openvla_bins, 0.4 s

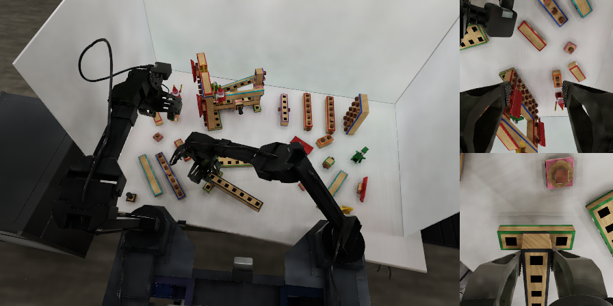R -62 93 1013, 23 59 77, 55 -73 40, 31. L -209 -116 862, 2 30 95, -98 -20 8, 55. Camera 996, 1 -50 -87

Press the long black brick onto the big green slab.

132 123 126 130 126 112 0 145 118 127 131 136 141 209
